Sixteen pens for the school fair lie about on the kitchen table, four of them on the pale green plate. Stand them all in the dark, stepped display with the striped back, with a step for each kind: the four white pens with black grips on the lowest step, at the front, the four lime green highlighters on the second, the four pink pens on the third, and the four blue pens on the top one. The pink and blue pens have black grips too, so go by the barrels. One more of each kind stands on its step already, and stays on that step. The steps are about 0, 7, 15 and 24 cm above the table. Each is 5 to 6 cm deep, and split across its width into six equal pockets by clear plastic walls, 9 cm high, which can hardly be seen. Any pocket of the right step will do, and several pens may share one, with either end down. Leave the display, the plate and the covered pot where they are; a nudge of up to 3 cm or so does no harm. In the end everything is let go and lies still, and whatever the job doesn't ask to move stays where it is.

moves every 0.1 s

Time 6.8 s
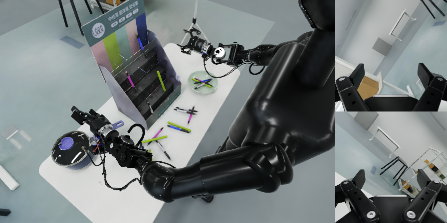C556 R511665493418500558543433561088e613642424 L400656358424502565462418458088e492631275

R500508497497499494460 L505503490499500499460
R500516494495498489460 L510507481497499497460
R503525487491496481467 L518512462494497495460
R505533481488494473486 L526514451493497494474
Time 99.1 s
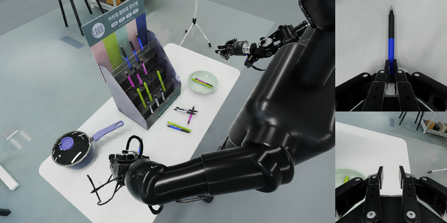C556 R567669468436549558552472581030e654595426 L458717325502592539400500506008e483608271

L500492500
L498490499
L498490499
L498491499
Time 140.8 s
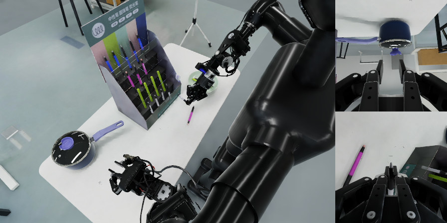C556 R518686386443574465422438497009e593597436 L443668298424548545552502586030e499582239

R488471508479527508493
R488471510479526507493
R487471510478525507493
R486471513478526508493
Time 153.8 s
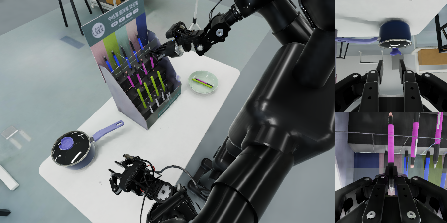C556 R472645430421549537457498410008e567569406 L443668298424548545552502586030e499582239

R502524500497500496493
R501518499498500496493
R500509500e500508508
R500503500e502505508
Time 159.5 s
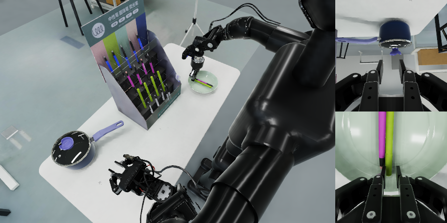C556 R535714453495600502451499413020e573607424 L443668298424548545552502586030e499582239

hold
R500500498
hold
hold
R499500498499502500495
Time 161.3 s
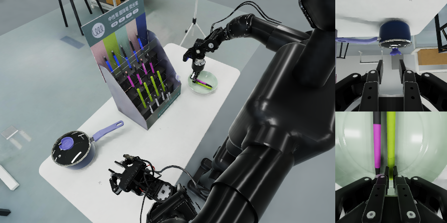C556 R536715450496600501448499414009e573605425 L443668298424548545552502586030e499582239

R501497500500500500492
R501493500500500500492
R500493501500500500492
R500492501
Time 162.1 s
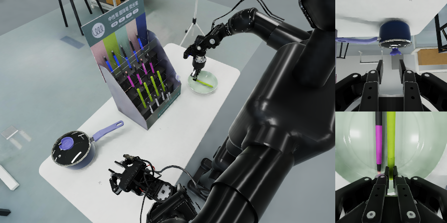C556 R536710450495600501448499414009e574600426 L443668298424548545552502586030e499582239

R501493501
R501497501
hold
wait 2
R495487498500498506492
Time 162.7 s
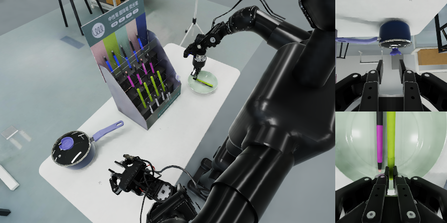C556 R536708450494600501449498414009e575597426 L443668298424548545552502586030e499582239

R489473496501496512492
R478456489502493521492
R469446481503491528492
R465443471505491531492
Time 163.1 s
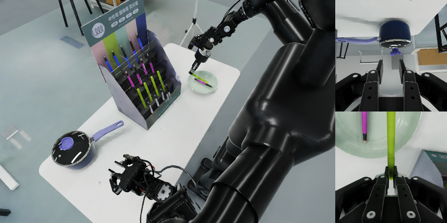C556 R525690445461592505461488409009e585581430 L443668298424548545552502586030e499582239

R466446467506492532492
R468448462506492531492e530486507
R469449463507494530492e521495506
R465450464507495529492
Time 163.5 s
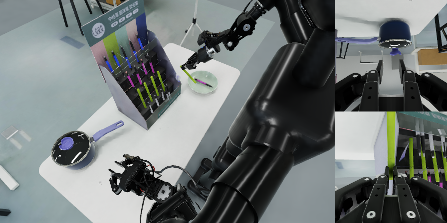C556 R511667431423563508478485404009e594575432 L443668298424548545552502586030e499582239

R464452466508495528492
R457455473509496528492
R452459478510497528492e475526499
R456469485510497526492e488547509
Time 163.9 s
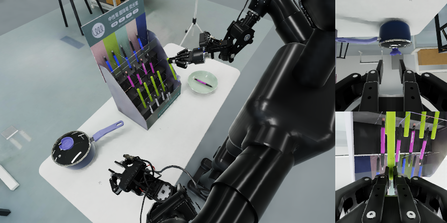C556 R493647421403524510489494401009e588582432 L443668298424548545552502586030e499582239

R462478490508499523492
R476494498506501518492
R485503497504500514493e503554503
R495534500499501504493
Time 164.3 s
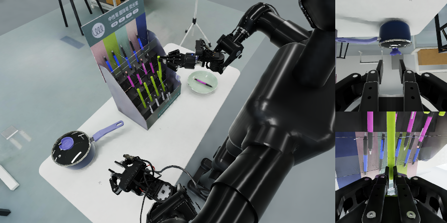C556 R483644419400499510490501400009e587603434 L443668298424548545552502586030e499582239

R499557498496501497493
R500552495497500495493
R500537496497500496493
R499523498497500497493e509525496
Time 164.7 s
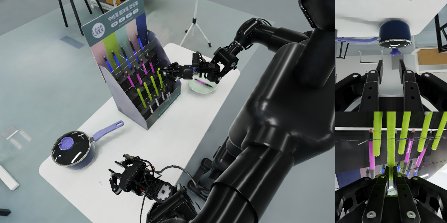C556 R483663417401505510490497401009e586616431 L443668298424548545552502586030e499582239

R500517498e512523497
R501508502
R500504500
R499500498
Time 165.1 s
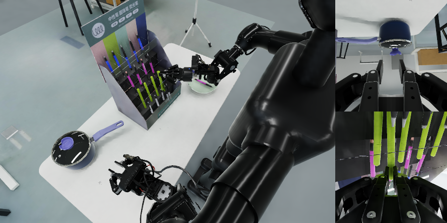C556 R483666418401506510489496401009e589621431 L443668298424548545552502586030e499582239

hold
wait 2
R500500499500500500516
R500500500500500500516
R500500500500500500512
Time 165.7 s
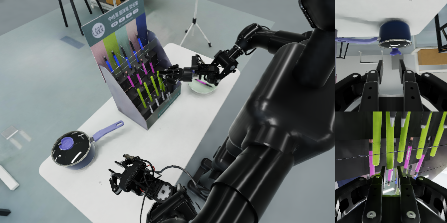C556 R483666417401506510490496401022e589622431 L443668298424548545552502586030e499582239

hold
hold
hold
hold
R509491499
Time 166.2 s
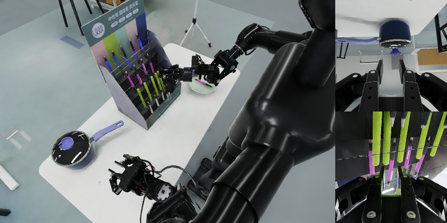C556 R484665417401506510490496401023e590622431 L443668298424548545552502586030e499582239

R518483498
R523484502487504502500
R525490506474508504500e536515506
R527498508469509505500e542525502
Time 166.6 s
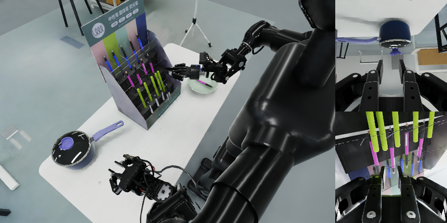C556 R493660418401505515484472406023e600622434 L443668298424548545552502586030e499582239

R530504513468511504500
R532508514468511504500
R532508513468511505500e547529487
R534512516469513505500
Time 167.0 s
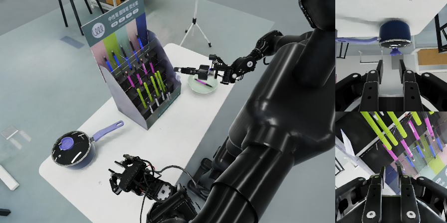C556 R505663423404508528474431433023e617632430 L443668298424548545552502586030e499582239

R535514515469513505500
R535516514469513505500
R535516514470513506500
R533519514471514506500e537517471
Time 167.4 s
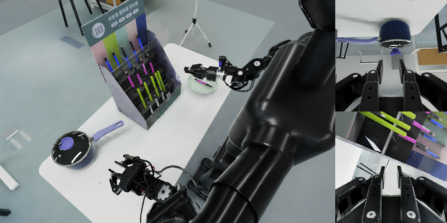C556 R519669429410516540473407476023e632639422 L443668298424548545552502586030e499582239

R531521514471515505500e534518466
R530522514470516506500
R528522513471516506500
R527523511471516505500
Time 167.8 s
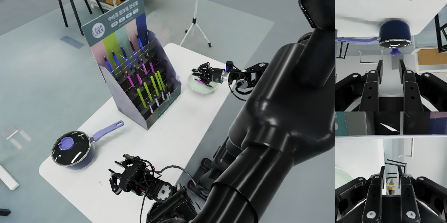C556 R531680435418529550481405524023e643645409 L443668298424548545552502586030e499582239

R526521511472517505500e517512463
R525520511472518505500e513513461
R525522510471519505500
R524520509473518505500
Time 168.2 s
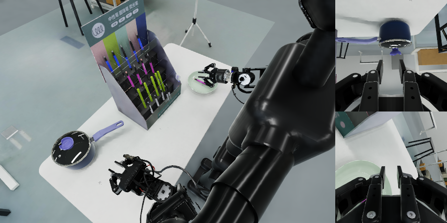C556 R542689438429545554499423564023e648649396 L443668298424548545552502586030e499582239

R523519509473518504500
R523519509473519503500
R522517508473520503500e493511474
R521518506473520503500e489511476
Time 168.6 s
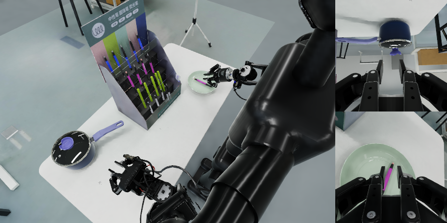C556 R551698441441564550524455586023e646653387 L443668298424548545552502586030e499582239

R519518505474519506500
R510509504485511502500
R511512504485511501500e442523441
R507510500487508500500e443522444
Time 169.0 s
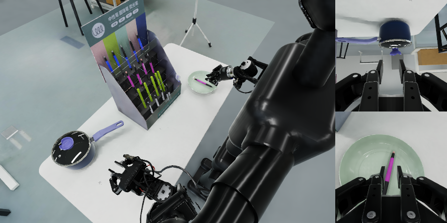C556 R555701443445571544537473589023e640657378 L443668298424548545552502586030e499582239

R508511497488508501500e457514460
R502506495493504501500e483504485
hold
hold
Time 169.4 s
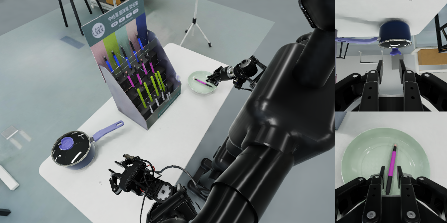C556 R557703441447574541542481589023e631660369 L443668298424548545552502586030e499582239

hold
hold
R501504501498503502500
R502508501496506505500
R504510500496506505500
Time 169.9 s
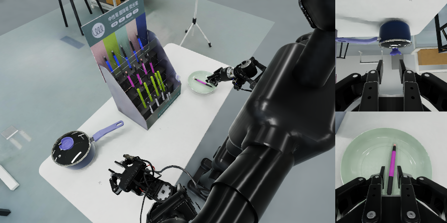C556 R557705442445573541548487587023e631660368 L443668298424548545552502586030e499582239

R504507500498503502500
R503506500498503502500
R502507500497505504500e508498502
R503507500498503503500e511497505
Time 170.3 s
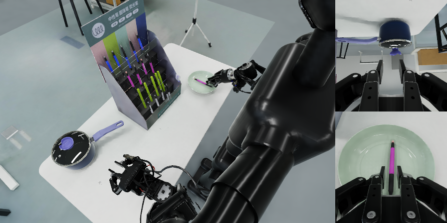C556 R558708442444572542553492584023e633659368 L443668298424548545552502586030e499582239

R503507500498501502500
R502509500497503503500
R502506501498503502500
R501506500499502501500e510497507
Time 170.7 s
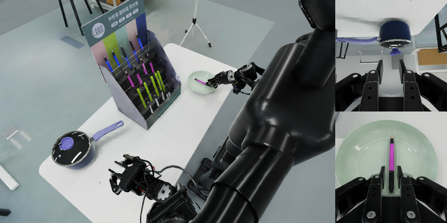C556 R558710442443571542556497583023e634659368 L443668298424548545552502586030e499582239

R501508500499502502500e513497510
R502507499
R502506499499500500500
R500506500
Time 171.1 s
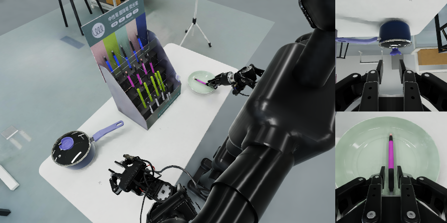C556 R559713442443571541557498582023e637658371 L443668298424548545552502586030e499582239

R500507500e510497511
R499506500e512496514
R501507499
R501505499
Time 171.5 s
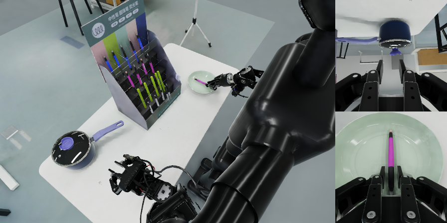C556 R558716442443571541557499582023e640657374 L443668298424548545552502586030e499582239

R501503500500501500477
R500501500500501500477e506498507
R499500499500500500489e506497507
R500500499501499500493
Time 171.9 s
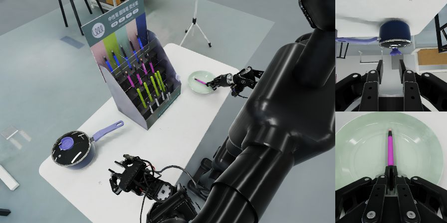C556 R558716442443571542558499581009e641657375 L443668298424548545552502586030e499582239

R500500499500499500493
R501500500500500500493
R501496500
R499492499
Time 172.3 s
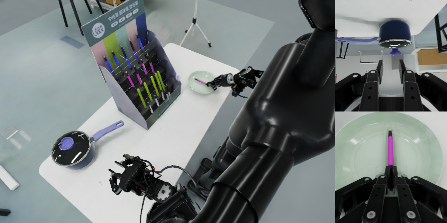C556 R559715442443571542558499581009e641656375 L443668298424548545552502586030e499582239

R499492500
R500492501e511494514
R501491501e514493517
R501493500
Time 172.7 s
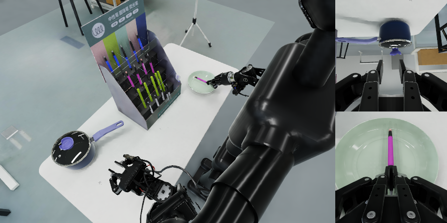C556 R559712442443571542558499581009e644655379 L443668298424548545552502586030e499582239

R500493499
R500491499
R500492500e508494513
R500496501e508495513
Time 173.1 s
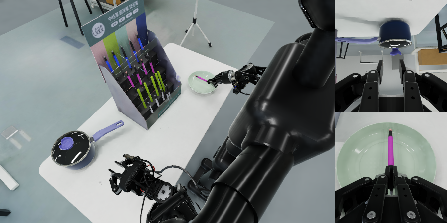C556 R559709442443571542558499581009e646654381 L443668298424548545552502586030e499582239

hold
hold
hold
hold
hold
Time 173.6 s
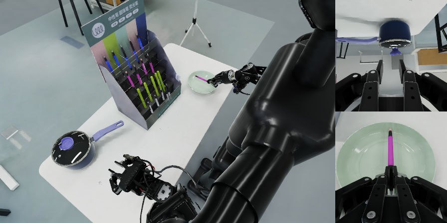C556 R559709442443571542558499581009e647653383 L443668298424548545552502586030e499582239

hold
R497492501503494498493
R494485502507489497493
R486475504513481494493
R480469503517475492493
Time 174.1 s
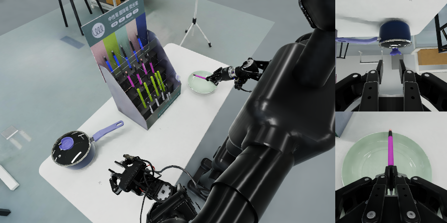C556 R555702443439569539539484591009e649649392 L443668298424548545552502586030e499582239

R475463505519473493493e504473558
R474464505518473492493e498468561
R473462506520473492493
R472460505520473492493
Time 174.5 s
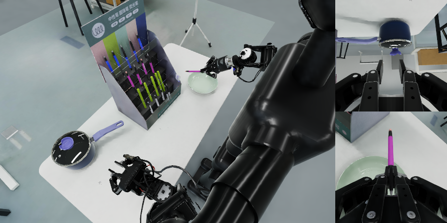C556 R544687444433567531499457590009e647637414 L443668298424548545552502586030e499582239

R472459502520474492493
R472456503521475492493
R473455500520475492493e476457537
R474453500521475493493e475455532
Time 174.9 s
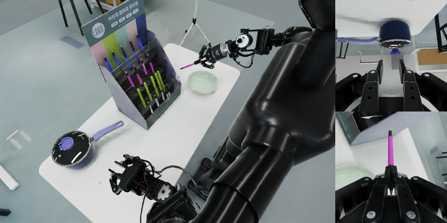C556 R533669444431568524461437567009e638622431 L443668298424548545552502586030e499582239

R472454499522475493493
R470456498522476493493
R464458498523477493493
R461461499523478493493e458450514
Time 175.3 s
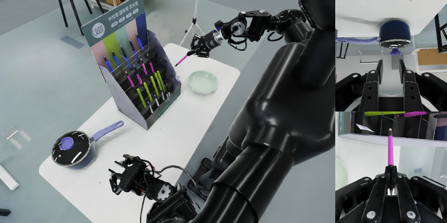C556 R520653442431569521436428527009e624607438 L443668298424548545552502586030e499582239

R459462499523478493493
R458462502525478492493
R457462501526479491493
R458464500526480491493
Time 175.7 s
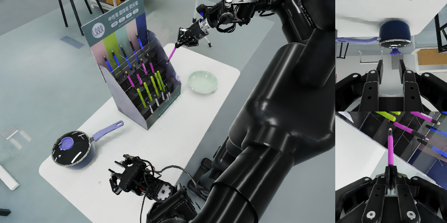C556 R503640442434571523425437480009e605583437 L443668298424548545552502586030e499582239

R459467499526482490493
R460470500526483489493
R462474498527483487493
R464478499527484486493
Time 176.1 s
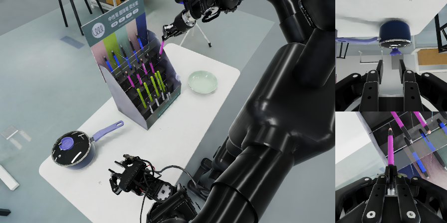C556 R487629441440573533427466441009e586568423 L443668298424548545552502586030e499582239

R472488498524487487493
R479495499521489489493
R487501499516492490493
R491502499512494492493e481498475
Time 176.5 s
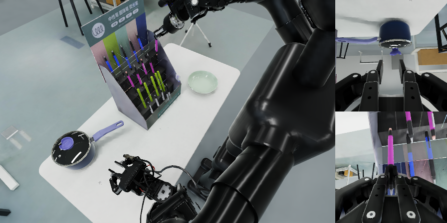C556 R479628440446572543433493426009e574565412 L443668298424548545552502586030e499582239

R497527498504497493493
R501550498497499493493
R504551498495500492493
R503537498495500493493e485516492
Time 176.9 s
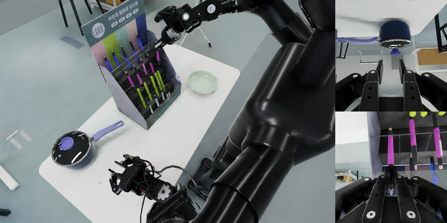C556 R479645439453579540435500424009e567571409 L443668298424548545552502586030e499582239

R501523498496500495493e488509490
R501516502499500496493
R499508501
R500503500
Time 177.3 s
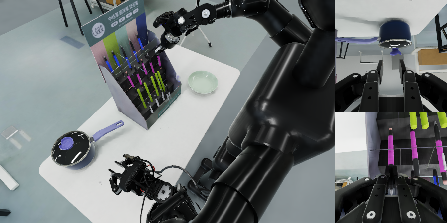C556 R480650439457582538435501424009e564574407 L443668298424548545552502586030e499582239

hold
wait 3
R499499500500501501516
R499500500500500500516
R500500500500500500512
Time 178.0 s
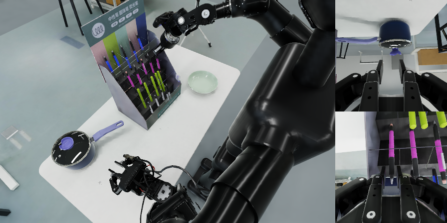C556 R480650439457582538435500424022e564574407 L443668298424548545552502586030e499582239

hold
hold
hold
hold
R506492494
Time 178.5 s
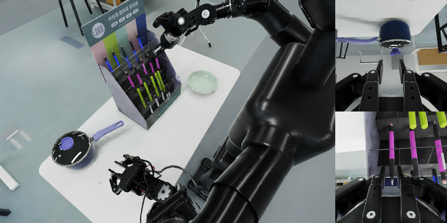C556 R480650439457582538435500424023e565573407 L443668298424548545552502586030e499582239

R512485489
R529486497501500504500
R546491508501500508500e540459510
R555504520501501507500e540469514
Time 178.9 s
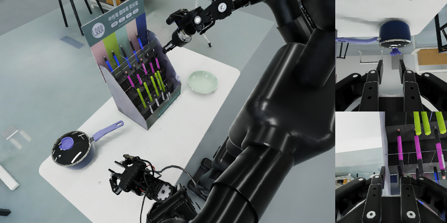C556 R493646439450577539435496424023e576562410 L443668298424548545552502586030e499582239

R554513529502502507500
R553520529502502507500
R554521527501503507500
R554521525501503507500
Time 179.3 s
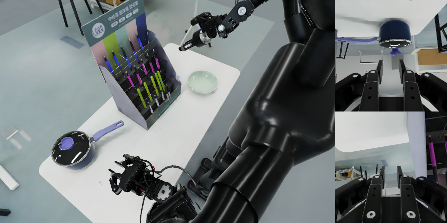C556 R514652451442569544434491426023e590559419 L443668298424548545552502586030e499582239

R555522525501504507500
R557522523501504507500
R557521522502504507500
R558521520502505507500
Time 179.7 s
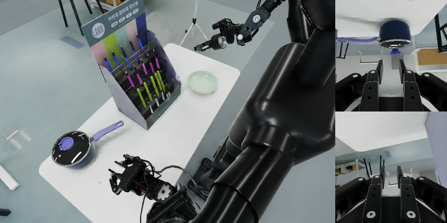C556 R536659461436559549432486428023e604565428 L443668298424548545552502586030e499582239

R559520518502505507500e543526522
R562518516503505506500e571535521
R564516517503507507500
R550510513501507506500
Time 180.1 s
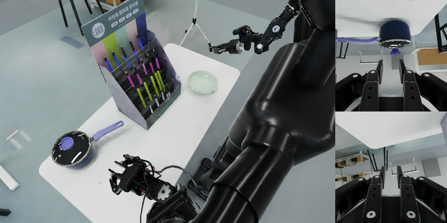C556 R559665467433550555430483431023e628577435 L443668298424548545552502586030e499582239

R538507509501505504500
R517502504501502502500e524510495
R508502503
hold
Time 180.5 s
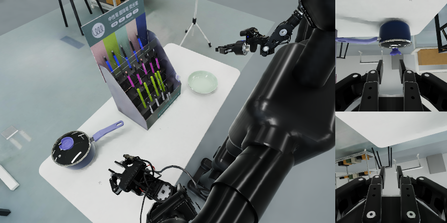C556 R566666469434548558428482433023e637581433 L443668298424548545552502586030e499582239

hold
hold
hold
hold
